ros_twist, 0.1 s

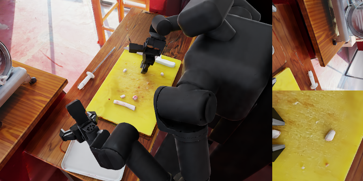R 371 -210 30, 23 16 -96, 58 -82 0, 36. L 364 327 234, 79 -21 -57, -28 -96 -3, 107. Camera -48 545 993, 31 -50 -81, -85 -53 1

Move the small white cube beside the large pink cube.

right_twist: {linear: {x: -0.032, y: -0.002, z: 0.006}, angular: {x: 0.00, y: 0.00, z: 0.00}}
right_gripper: {position: 0.033}
left_twist: {linear: {x: 0.000, y: 0.000, z: 0.000}, angular: {x: 0.00, y: 0.00, z: 0.00}}
left_gripper: {position: 0.107}
